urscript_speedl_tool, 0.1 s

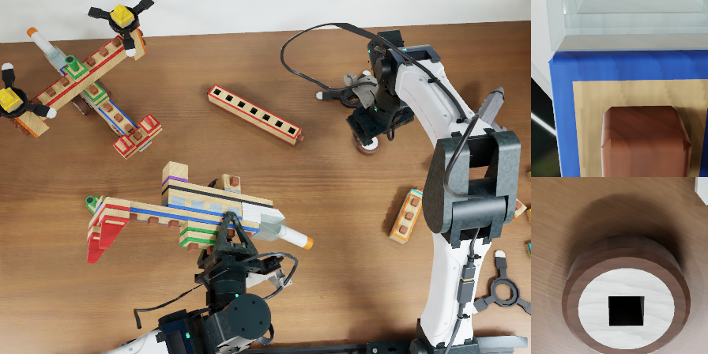R 222 829 423, 0 100 1, 88 -1 48, 76. L -72 695 189, -7 13 99, -54 83 -15, 32. Camera 893, -1 93 36, 100 1 0

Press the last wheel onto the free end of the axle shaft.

speedl(in_tool([-0.002, -0.001, 0.073, 0.01, -0.03, 0.03]), a=5) # right
rq_move(52) # right
speedl(in_tool([0.000, 0.000, 0.000, 0.00, 0.00, 0.00]), a=5) # left
rq_move(255) # left
